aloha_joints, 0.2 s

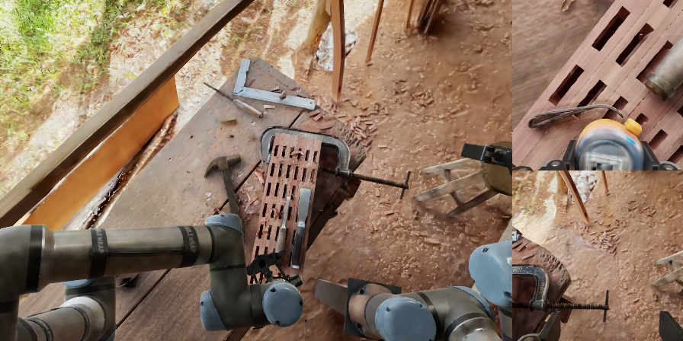R joints -73 -54 -113 -77 82 16, 376 -460 413, 45 0 -89, -1 -100 -1, 87. L joints -163 -98 -119 -54 90 -110, 13 -90 97, 0 0 -100, 61 -80 0, 58. Camera 80 -26 1013, 28 5 -96, 18 -98 0
[-2.839, -1.703, -2.072, -0.935, 1.570, -1.928, 0.67, -1.266, -0.946, -1.970, -1.344, 1.433, 0.284, 0.99]

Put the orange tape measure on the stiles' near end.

[-2.840, -1.700, -2.069, -0.941, 1.570, -1.929, 0.87, -1.266, -0.946, -1.970, -1.344, 1.433, 0.284, 1.00]
